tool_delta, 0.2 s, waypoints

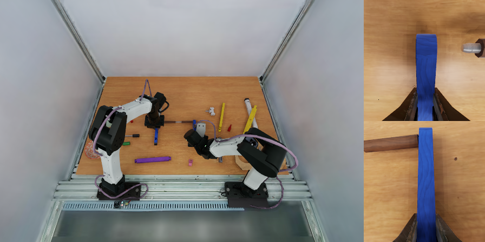R 75 834 392, -10 70 70, 99 14 1, 14. L -145 822 437, 0 100 0, 100 0 1, 14. Camera 858, 0 86 51, 100 0 0

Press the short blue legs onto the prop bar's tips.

R500500500500500500486 L502509499501500500486
